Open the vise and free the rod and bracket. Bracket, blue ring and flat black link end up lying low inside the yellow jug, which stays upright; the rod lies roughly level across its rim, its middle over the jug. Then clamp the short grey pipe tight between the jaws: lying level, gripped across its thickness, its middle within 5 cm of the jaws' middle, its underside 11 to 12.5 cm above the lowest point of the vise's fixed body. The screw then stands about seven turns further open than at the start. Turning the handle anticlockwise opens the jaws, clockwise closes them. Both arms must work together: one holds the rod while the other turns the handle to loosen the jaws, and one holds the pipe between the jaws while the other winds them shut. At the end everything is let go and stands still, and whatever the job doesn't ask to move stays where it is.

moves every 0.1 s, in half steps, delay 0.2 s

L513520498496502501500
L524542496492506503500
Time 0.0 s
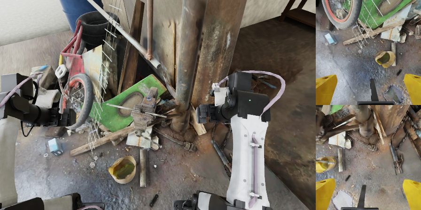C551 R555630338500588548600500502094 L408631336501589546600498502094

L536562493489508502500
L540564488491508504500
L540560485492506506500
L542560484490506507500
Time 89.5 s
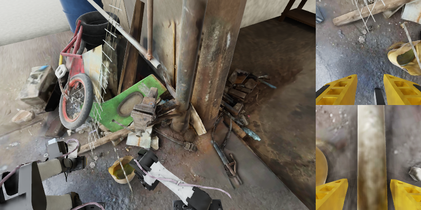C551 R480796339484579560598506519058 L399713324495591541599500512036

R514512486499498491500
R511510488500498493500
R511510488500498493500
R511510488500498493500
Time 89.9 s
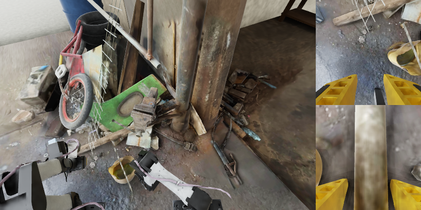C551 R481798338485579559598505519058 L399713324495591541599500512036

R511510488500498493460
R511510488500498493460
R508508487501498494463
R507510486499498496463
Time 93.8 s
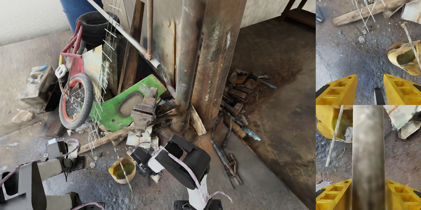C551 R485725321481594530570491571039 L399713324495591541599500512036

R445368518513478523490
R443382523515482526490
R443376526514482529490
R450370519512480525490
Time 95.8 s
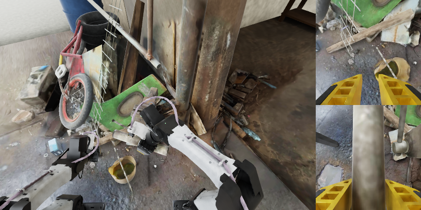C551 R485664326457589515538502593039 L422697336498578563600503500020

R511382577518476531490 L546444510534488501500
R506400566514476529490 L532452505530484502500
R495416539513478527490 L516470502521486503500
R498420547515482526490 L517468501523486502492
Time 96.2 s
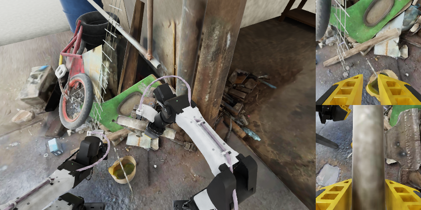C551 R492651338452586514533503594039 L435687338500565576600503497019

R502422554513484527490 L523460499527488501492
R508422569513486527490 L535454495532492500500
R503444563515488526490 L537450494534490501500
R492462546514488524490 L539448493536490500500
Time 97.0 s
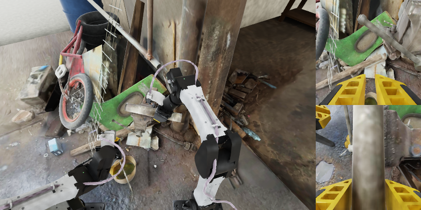C551 R500650355449585510526505596039 L453671337505536593600499495012

R477438501514494524490 L523470494527490511488
R477438501514494524490 L531462496531490510488
R477438501512494525490 L526474495525492512500
R477438498511494524490 L517488508518490519500
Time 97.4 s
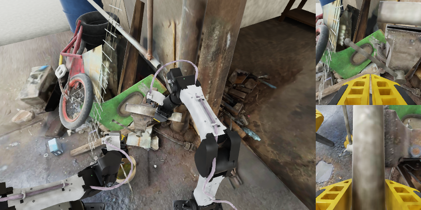C551 R500651355449585510526504597039 L461662337506517598600494495000

R478440500511496524490 L514486517517492518500
R478440500511496524490 L519490521514494517500
R478440500511496524490 L521486520512496514500
R478440500511496524490 L516488516508496512500
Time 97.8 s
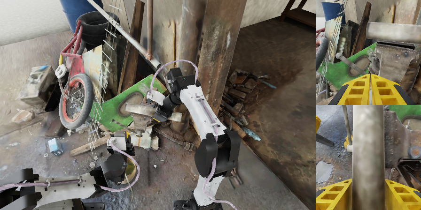C551 R500650355448585510525504597039 L466657338504505600600494496000

R478440500511496524490 L511488519506498508500
R478440500511496524490 L507490522503498505500
R480444499510496522490 L506490527
R482452495508496519490 L509490528
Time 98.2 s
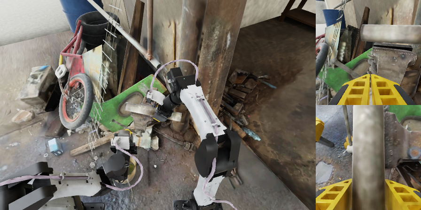C551 R499649356447584510525504597039 L468657340504500600600500496000

R487464492506496513490 L509490528
R489470491505496511490 L511490527
R490472492505498511490 L510490522
R490472492505498511490 L510490515
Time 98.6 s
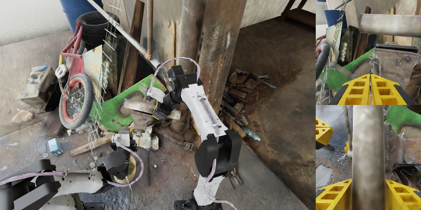C551 R498647356443581512524503597039 L468657343502500600600501498000

R492472491504498509490 L508492512
R492472488504496509490 L508490512
R492472488504496509490 L507490510
R492472488504498509490 L507490510
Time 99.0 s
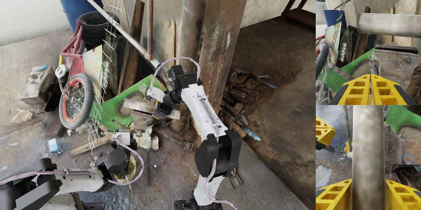C551 R498646357443581512524503597039 L468657344503500600600501497000

R492472488504498509490 L507492510
R492474488504498509490 L507492510
R492474488504498509490 L507492510
R492474488504498509490 L507492510
R492474488504498509490 L507490510
R492474488504498509490 L506492508
R493476490503498508490 L502496506
R494484492 L501498504
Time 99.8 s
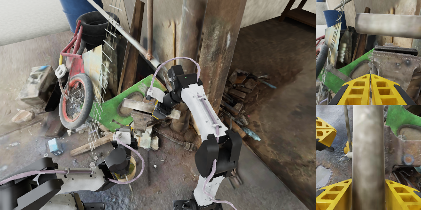C551 R498646356442580513524502597039 L469656344503500600600500497000

R498494497 L502498503
L502498503
L502498503
L502498503
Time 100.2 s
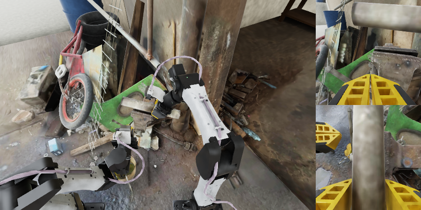C551 R497643355440579513523501597039 L469656345503499600600501497000

L502496503
L502496503
L501496502
L501496502
L501496502
L502496503
L502496503
L501498502
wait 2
R492514510498500494490
R487528521497500488490
R482540527495500482490
R483558528491500479490
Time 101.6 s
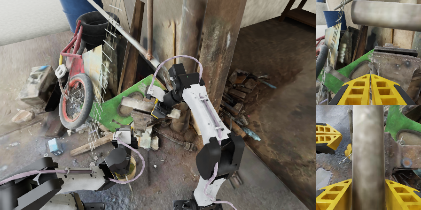C551 R497642356439578514523501597039 L469656345503499600600501497000

R484562523490500478490
R491550516492502481490
R495540511496502486490
R496536508497500488490
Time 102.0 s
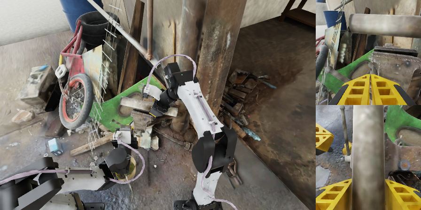C551 R495646360444582512523501597039 L469656345503499600600501497000

R494540509498500489490
R493544507498500489490
R495552503495500489490
R498560497491500489490
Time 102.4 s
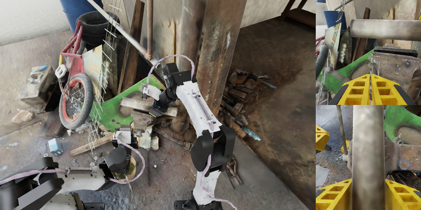C551 R495647361445583514524500597039 L469656345503499600600501497000

R498558494491500489490
R498550494491500489490
R498542494492500491490
R498540494493500490490
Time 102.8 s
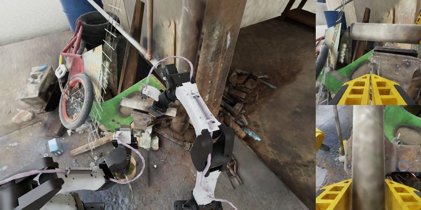C551 R494649362446583514524499597039 L469656345503499600600501497000

R498540494493500490490
R498540494492500491490
R498540494492498491490
R498540494493498490490
R498538494493498490490 L498500516
R498540494493500490490 L497500531
R497540492493500490490 L497500538
R497540492492498491490 L503502537
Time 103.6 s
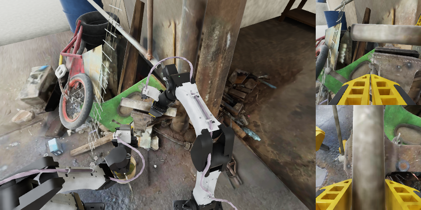C551 R494649362446583514524499597039 L469655346502499600600500498000

R497540492492498491490 L485520527496498501500
R497538492493498490490 L465540519491494501500
R497538492493498490490 L456562510486492500500
R497538492493498490490 L457584505480492499500
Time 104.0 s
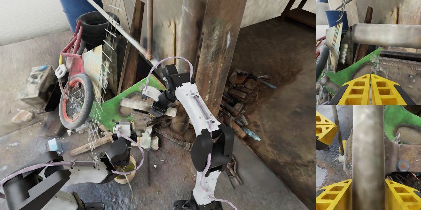C551 R494649362446583514524499597039 L466656353500500600600501500000

R497538492493498490490 L457602497476492500500
R497538492493498490490 L467586493480494499500
R498534494493500493490 L482588488479498497500
R501526497496500493490 L494594484479502497500
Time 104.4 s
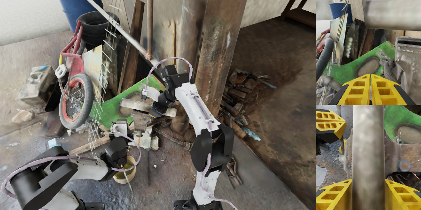C551 R494651361447583513524500597039 L460665356494507600600502506000

R503518501 L499608484474502498500
R501514502 L498588482479502497500
R501512502 L513582477480506499500
R498512501 L530578473482510498500
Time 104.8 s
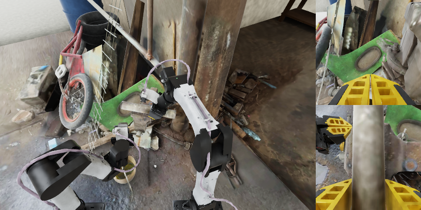C551 R494653360449585512523501597039 L460678356494516599600502505000

R498512501 L543586471480512499500
R500512500 L539562476483512497500
R500512500 L555542478489514495500
R500512500 L569530478493516493500
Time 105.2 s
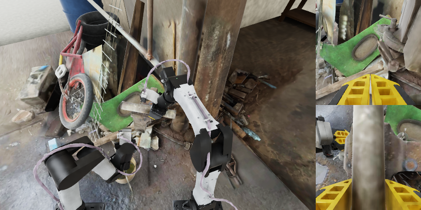C551 R494653360449585512523500597039 L464690354498526597600504501000

R501510502 L586534474492520496500
R501510502 L567526477492516496500
R500510500 L570510475495516496500
R500510500 L581494474499520496500
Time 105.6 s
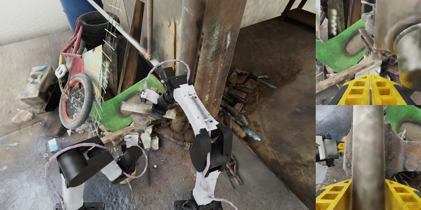C551 R494653360449585512523501597039 L473695351505529595600503494000

R500510500 L599484472503524493500
R500508500 L585484476503520493500
R500506500 L576468478506520494500
R500506500 L568454479509518496500
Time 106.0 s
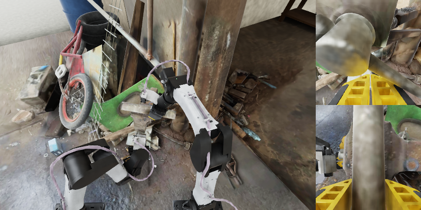C551 R494654360449585512523501597039 L484695348513530595599502486000

R500506500 L574438477514518496500
R500506500 L561438483513514494500
R500506500 L547418488516510492500
R500506500 L535398491519508489500
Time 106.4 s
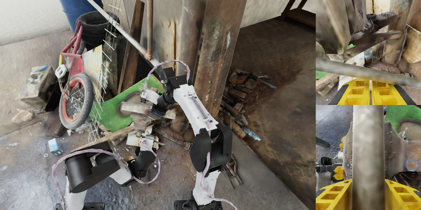C551 R494654360449585512523501597039 L494692346522528594597503477000

R500506500 L537378490524508486500
R500506500 L530396492521506488500
R500506500 L512392497521500488500
R500506500 L497382502524496489500
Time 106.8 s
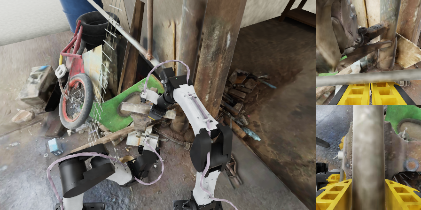C551 R494654360449585512523501597039 L498684344527521594596503472000

R500506500 L486366504527494487500
R500506500 L485386503523494487500
R500506500 L461404507521488491500
R502506499 L440420511518482495500
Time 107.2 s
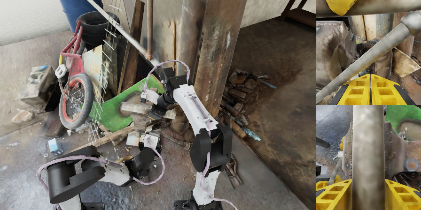C551 R494654360449585512523501597039 L500670344529511595595502470000

R502506499 L422420516517478496500
R502506499 L427444510512480499500
R502506499 L419468509508478502500
R502504499 L407488509503476505500
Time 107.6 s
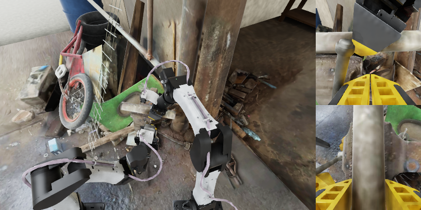C551 R494654360448585512523501597039 L495657346525500597597499475000

R503504498 L392492512502472503500
R503504498 L411492507501478502500
R503504498 L414510505497478502500
R503506498 L411526507493478504500
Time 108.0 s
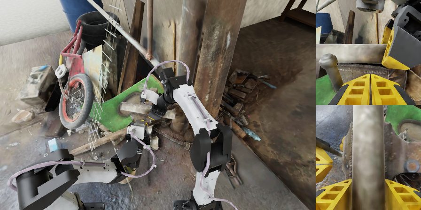C551 R494654360448585511523501597039 L484652349516497599599500484000

R503504498 L400538509491476504500
R503504498 L420532503492480503500
R503504498 L432546500490484499500
R503504498 L436562497486486497500
